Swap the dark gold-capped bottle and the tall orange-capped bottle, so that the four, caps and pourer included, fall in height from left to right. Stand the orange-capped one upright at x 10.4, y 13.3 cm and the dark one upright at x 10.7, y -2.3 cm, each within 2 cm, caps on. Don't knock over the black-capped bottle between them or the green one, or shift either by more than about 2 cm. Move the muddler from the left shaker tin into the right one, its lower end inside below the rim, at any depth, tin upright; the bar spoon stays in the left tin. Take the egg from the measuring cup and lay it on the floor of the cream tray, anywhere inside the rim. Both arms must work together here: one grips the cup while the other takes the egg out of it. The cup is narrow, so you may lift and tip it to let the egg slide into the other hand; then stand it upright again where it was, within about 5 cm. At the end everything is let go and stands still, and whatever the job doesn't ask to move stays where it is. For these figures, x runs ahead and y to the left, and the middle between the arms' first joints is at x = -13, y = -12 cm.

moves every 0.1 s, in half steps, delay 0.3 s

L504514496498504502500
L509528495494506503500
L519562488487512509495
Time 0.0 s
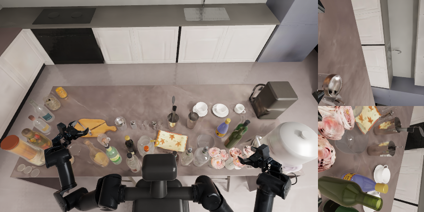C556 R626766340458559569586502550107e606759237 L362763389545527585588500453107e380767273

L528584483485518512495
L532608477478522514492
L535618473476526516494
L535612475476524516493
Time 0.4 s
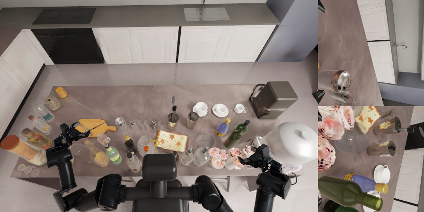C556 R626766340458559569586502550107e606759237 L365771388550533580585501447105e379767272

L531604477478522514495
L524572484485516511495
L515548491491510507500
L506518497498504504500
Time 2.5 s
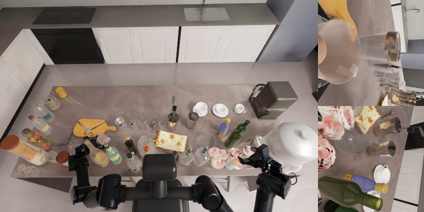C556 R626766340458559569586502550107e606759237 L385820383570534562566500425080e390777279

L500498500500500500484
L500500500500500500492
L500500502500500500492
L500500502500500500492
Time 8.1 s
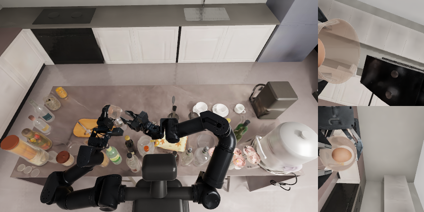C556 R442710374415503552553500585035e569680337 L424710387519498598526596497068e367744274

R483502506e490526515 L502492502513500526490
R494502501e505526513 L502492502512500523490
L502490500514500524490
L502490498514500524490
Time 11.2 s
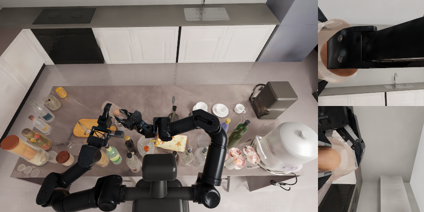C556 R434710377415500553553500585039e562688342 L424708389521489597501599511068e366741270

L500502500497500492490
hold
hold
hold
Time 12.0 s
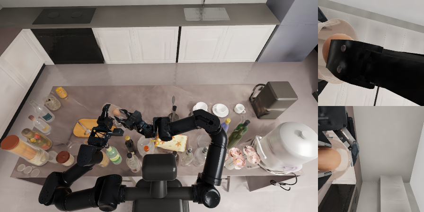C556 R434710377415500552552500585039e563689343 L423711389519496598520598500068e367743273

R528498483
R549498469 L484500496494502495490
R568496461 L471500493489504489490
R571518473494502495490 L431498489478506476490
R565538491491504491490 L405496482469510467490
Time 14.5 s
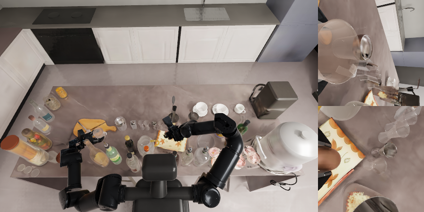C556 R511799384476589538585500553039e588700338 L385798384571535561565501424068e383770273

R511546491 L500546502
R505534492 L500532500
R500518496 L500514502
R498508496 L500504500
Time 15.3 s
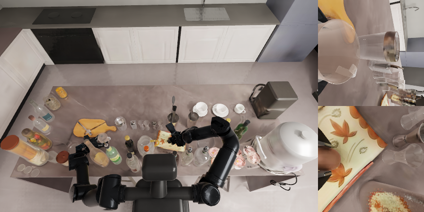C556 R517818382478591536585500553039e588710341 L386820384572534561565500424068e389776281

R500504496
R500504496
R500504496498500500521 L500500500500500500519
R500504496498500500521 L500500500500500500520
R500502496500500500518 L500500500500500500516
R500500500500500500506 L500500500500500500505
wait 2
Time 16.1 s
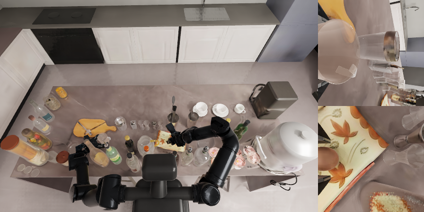C556 R517819381478591535585500553055e588710341 L386820384572534561565500424084e389776281

hold
R500490502 L498484500
R502482504 L494468499
R505462511 L488430499
R507448515502500502500 L486402497
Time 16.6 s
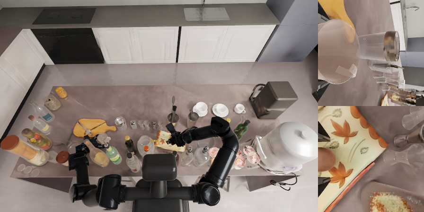C556 R518819381478591535585500553058e588710341 L386819384572534561565500424086e388776280

R508426523504498504500 L493380493500506504500
R511414525 L501376490497510508500
R513406531506500505500 L518372486497520512496
R511404531506500505500 L532374481497526514500
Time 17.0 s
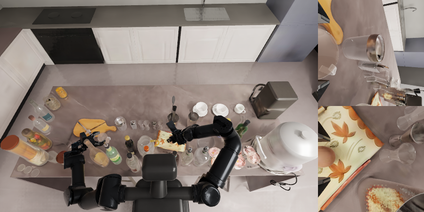C556 R519812382477591534585501553058e590705339 L384804384572534560564499423086e384772276

R514410536505498509500 L538376482494526516493
R515412546507498513500 L538376482494528517495
R524424557510498517500 L538374482496528518494
R524432565512494521500 L538372484496528516500
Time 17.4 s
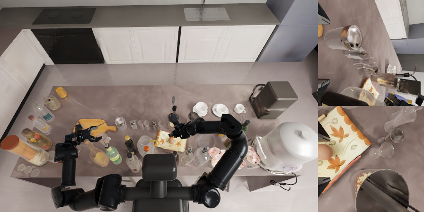C556 R521795387474590535584503555058e594697333 L388779380577541548553500415083e375760274

R531444572511494525500 L544382482494526516494
R532450580513494529500 L548392483494524516495
R534456580513494531500e531534487 L565416478497520512494
R534462576513494531500e523538494 L575436476499516512500
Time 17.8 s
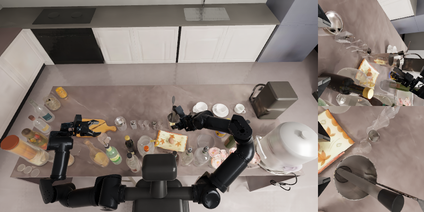C556 R525781397460583538580511559058e600694328 L397754376580552530535501406076e368745278

R529470565509496527500 L593466471499514510494e494454501
R527478555508496523500 L604484468499510508495e496464500
R516482538507498515500 L612506463497508506494
R513492526503500508500 L619514460499506506500
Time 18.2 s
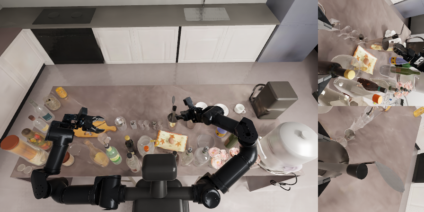C556 R530772413441569542572523566058e604699326 L411738372579558518522500402070e365731281

R505494513 L618522452499510508495
R503498506 L614524443499514512500
L605528434498518518495
L596534427498522522500
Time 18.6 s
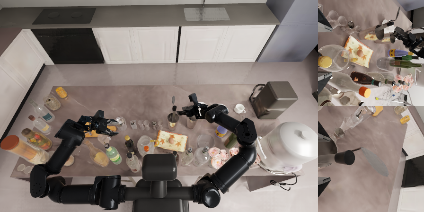C556 R533769419433561543568527568058e605702326 L434739364578561514517500401064e364723282

L588538425498524524500
L580538424498526524500
L556528443498520518500
L536518461499514512500
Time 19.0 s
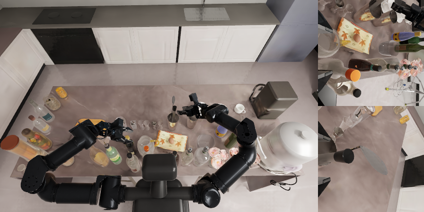C556 R534769420433561543568527568058e604702327 L456744352572569504504502400059e367700282

L516508482499506506500
L505504494
hold
hold
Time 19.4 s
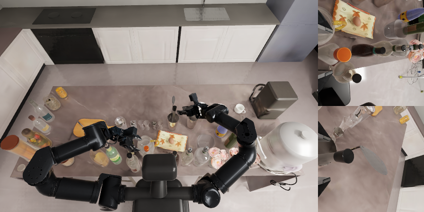C556 R534769420433561543568527568058e604702327 L466748342564577495492500400059e373686286

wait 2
R485508505 L512514497
R471516511 L525528494
R456530520500500500495 L535546490
R451538525500500500495 L541558488
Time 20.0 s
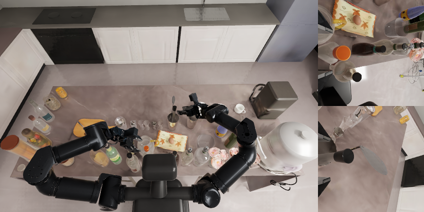C556 R533769420433561543568527568058e604702327 L467749341564577495492501400059e374685288

R456538522498500500493 L537554488
R466532519 L529546489
R483518510500500500460 L517524494498502500460
R494508501500500500460 L505510492498502500460
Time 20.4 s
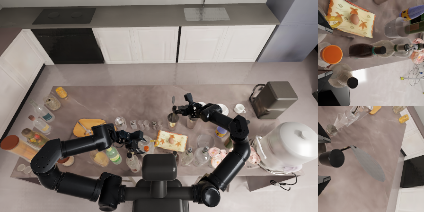C556 R525774424433560543568527568054e598704332 L474757341564577496492502400059e377682294

R500502500500500500461 L500502498500500500460
R500502500500500500474 L500500498500500500471
R502502500500500500474 L500500498500500500471
R502502500498500498474 L500500498498500500471
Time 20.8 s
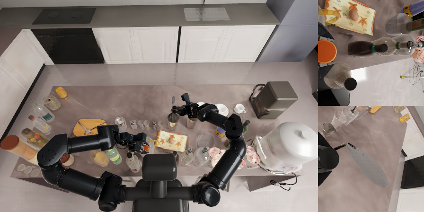C556 R521777426433560543568527568027e595706336 L477762340564577495492501400030e380681299

hold
hold
hold
hold
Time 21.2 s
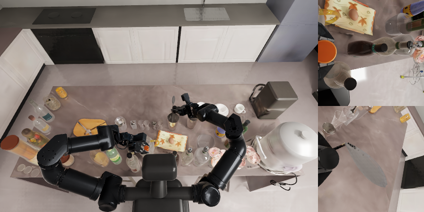C556 R521777426433561543568527568028e595706336 L477762340564577495492500400030e380681299

R502488502 L500482498
R502476502 L500466496
R503442508 L502422496
R505416515 L503390492
R506388521 L505366494508500499490
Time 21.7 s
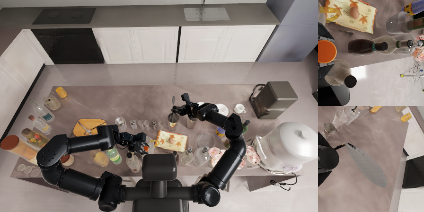C556 R522776426434562542568527568028e595705336 L477760339563577493492498400030e380680297

R506376521 L505358494508500499490
R506368523 L505356494510500499490
R506370523 L503356494508500499490
R506384519 L503356492508500499490
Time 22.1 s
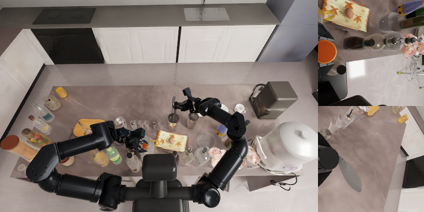C556 R524762428434562541568528567028e594698334 L477740335563577492492496400030e380675288

R507396513e486470495 L505358492508500499490
R515422491e510478483 L499360492506498499490
R521438476 L495364491506494499490
R540460448504500502490 L470384499506482499490
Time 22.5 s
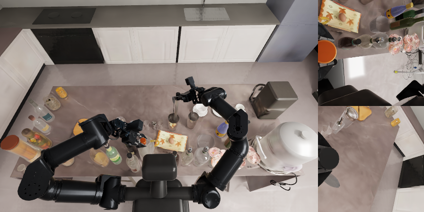C556 R526740431434562542568528567028e591690332 L477712332563577492491497400030e385668278

R552468429 L447404505506472499490e502500464
R568476429512502503490 L414432513504458498490e484518458
R574478441520502504490 L394448515504448496490
R590486465531502507490 L378470510504440496490
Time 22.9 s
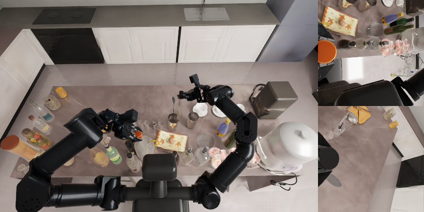C556 R532731423434562542568527568028e597688325 L472689331563578499500498400030e389663270

R598492486543502508490 L375482503504438498490
R597500496543504508490 L380496490504440498490
R586504503541504508490 L389504483504444498490
R560504504529502507490 L421506482504460498490
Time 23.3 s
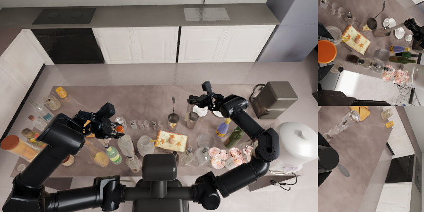C556 R548728415433552554569515571028e614695309 L450682334558578523538499408030e386668261

R542510500516502506490 L449502487504474498490e516510439
R518502500508500503490 L477498492504488498490e519500454
R506500499 L488496497504494500490
R500496500 L498496502
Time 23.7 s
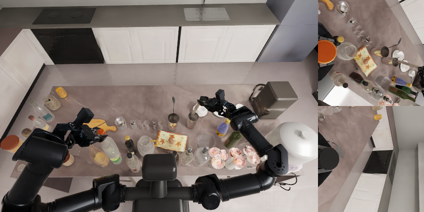C556 R563729415433534566570499572028e623707298 L430684331547578542567499426030e383674251

R500494500 L500496502
R500494500 L500494502
R500494500 L500494502
R500494500 L500496502
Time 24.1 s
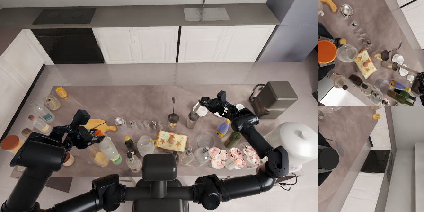C556 R565729415433532566570498572028e624709297 L428684330545577544570499429030e385674247

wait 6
R500508500 L500514500
R500516500 L500530500
R502536498 L500566500e493526475
R502550498496500498490 L500592500e487540467
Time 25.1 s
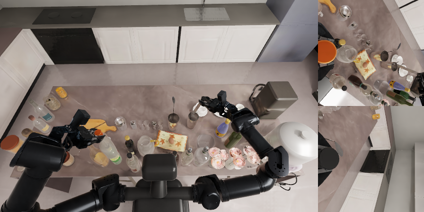C556 R565729415432532567570498572028e624709296 L428684331545577545570500429030e385675246

R502566496494500497490 L496614496
R502574498 L498622496
R502580498 L502626496
R502582496496502498490 L504626496e476570483
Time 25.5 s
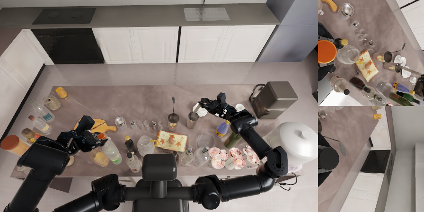C556 R565734415432532566569498572028e624710296 L428698331545577546571501429030e382681242

R502568496 L504600496e488552481
R498552496 L502576496
R498544500 L502564498
R500544500 L502564496
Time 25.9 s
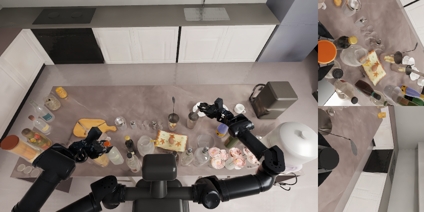C556 R566748415433533567570498572028e624713297 L428723331545577545570501429030e376695240

R500558498 L502588498
R500572498 L502614498
R500574498 L507608493
R500566498 L511588493
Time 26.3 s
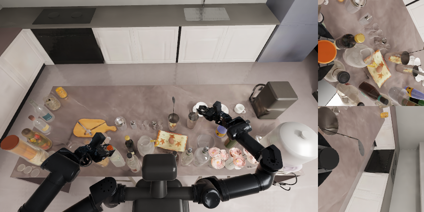C556 R565755415433533567570498572028e624714299 L428736331545577546570501429030e375702237

R498550498 L516562500
R498542498 L522548502
R500532498 L518534502
R500528498 L512528499
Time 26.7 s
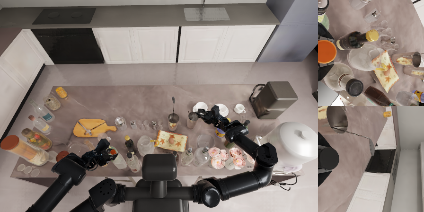C556 R565767415433533567570498571028e623716302 L428755332544577546571502429030e375709234

R500518498 L508518499
R498512498 L506508497
R500506500 L504504496
R500506500 L504504496
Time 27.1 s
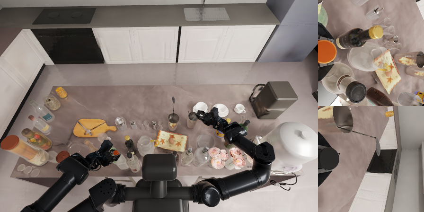C556 R565772415433533566570498572028e622717303 L430761333545577546571501429030e374709236

R500504500 L504504496
R498504498 L505504494
R498504498 L504504496
L502504496
L502504496
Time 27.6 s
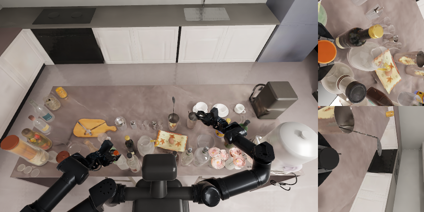C556 R566772415433534566570498571028e622717303 L430761333545577546571501429030e374709236

L500504496
L500502496
L500502496
L500504496
R500500500500500500522 L500502496498500500523
R500500500500500500522 L500502496498500500523
R500500500500500500519 L500502498498500500520
R500500500500500500505 L498498504502500500506
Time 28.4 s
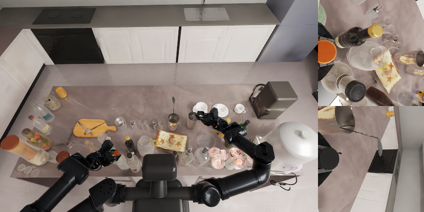C556 R565773415433534566570498571028e622717303 L431762333545577546570501429031e374709236

L498498504
hold
hold
R502484498 L496486498
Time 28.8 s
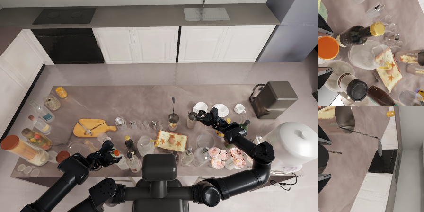C556 R565773415433534566570498572048e622717303 L431762332546577545570500429051e374709236

R505470494 L493474493
R505438490 L477448486
R504418484 L470426479
R476420479504496502500 L472412483
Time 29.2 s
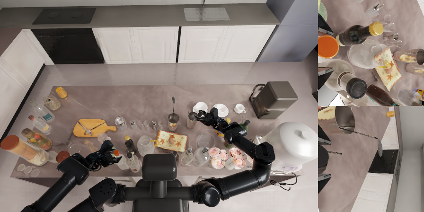C556 R565771414433535566570498572048e623717302 L431760332546577544570499428052e375709235

R450438475504494502500 L479410486
R417466467502492500505 L486432495
R395480463502492502505 L494454499
R380492458500490502505 L498480500
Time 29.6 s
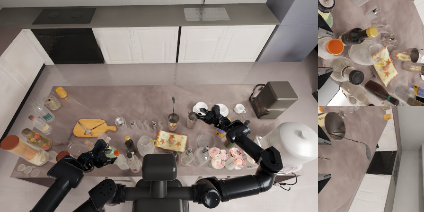C556 R562759410432535565569499573048e625716297 L427746327547577544570498428052e378708230

R378496455500488500500 L498494502
R376496453500486500500
R376498453500484502500
R376500451498482502500
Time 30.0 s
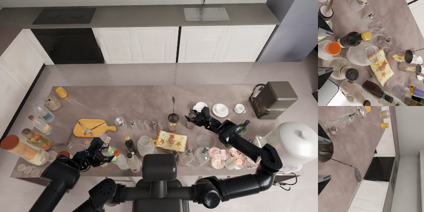C556 R542756403429534562565498576053e624714299 L426738326546577545570500429052e379706229

R379504447498480500500
R379504445500478500500
R379504445500476502500 Le493508507
R381506444498472502500 Le493510507
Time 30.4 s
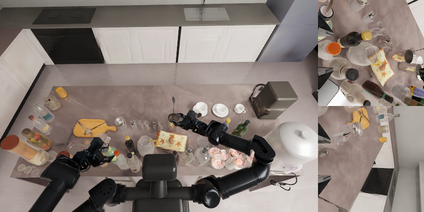C556 R517755394423533554557499582053e619710309 L426738327546577545570500429052e379706230

R381508442498470502500
R384508440500470502500e443506567
R384510440500468502500e437512566
R384510440498468502500
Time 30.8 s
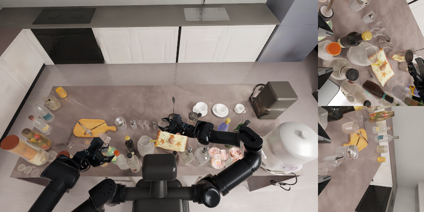C556 R494755383414532540542499591053e610707321 L426738327546577545570500429052e378706230

R386510440498468502500
R393508443500468502500
R401508448500472502500
R427504464500480502500
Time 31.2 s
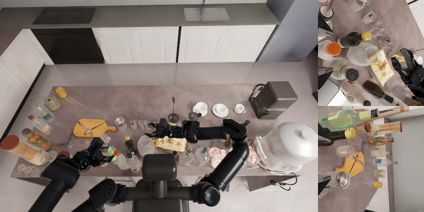C556 R470757371407531520521500598053e597707334 L426738327546577545570500429052e378707230

R452502475500486502500
R479502492 Le493508507
R492502497 Le493508507
hold
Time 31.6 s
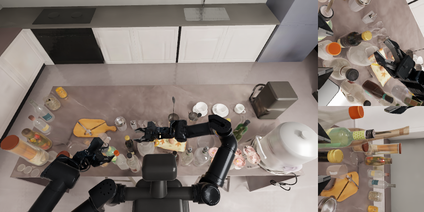C556 R453758362405530503504500600053e584708342 L426738327546577545570500429052e378707231

hold
hold
R488510501
R474520499
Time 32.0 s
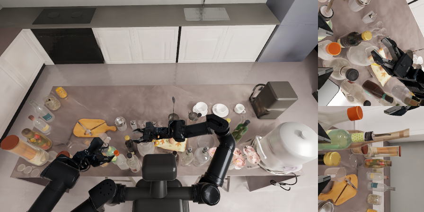C556 R451758361404529502502500600053e581709344 L426738327546577545570500429052e377708231

R454532497
R442536498
R446532496
R454524497
R476512500500500500460
